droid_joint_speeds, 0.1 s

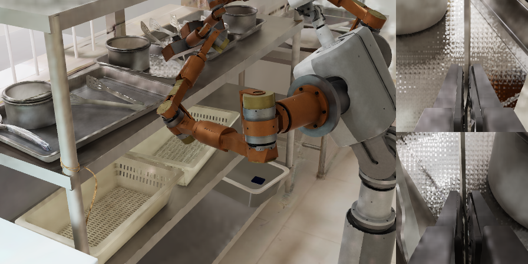R joints 57 60 -22 -82 58 88 103, 908 -341 75, 69 -42 -59, -53 -85 -3, 2. L joints -24 97 -35 -71 -21 81 -59, 843 -116 85, 72 -41 -57, -40 -90 15, 2. Base. Camera -275 1498 771, 47 -75 -46, -85 -53 0

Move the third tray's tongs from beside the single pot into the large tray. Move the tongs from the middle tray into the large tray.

[0.23, -0.02, 0.03, -0.67, -0.10, -0.27, 0.00, 1.00, -0.01, -0.09, 0.17, -0.50, 0.41, 0.87, -0.34, 1.00, 0.000, 0.000, 0.00]
